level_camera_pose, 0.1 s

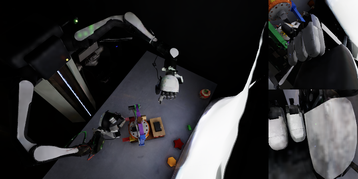R -63 896 288, 98 10 18, 19 -8 -98, 0, tips 12 83 74, 10 58 77, 20 75 15, 38 74 5, 55 71 -2. L 138 751 375, -57 80 -20, 9 -18 -98, 33, tips 22 -100 76, 22 -41 77, 18 -72 14, 37 -71 2, 52 -70 -7. Camera 951, 0 87 49, 100 0 0
R484724322598510518519492402000t500500500i500500500m500500500r500500500l500500500 L535688344443580480509482402033t500500500i500500500m500500500r500500500l500500500

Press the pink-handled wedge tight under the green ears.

R480725321597512519520492402000 L534688344443580480509482402037t500501500
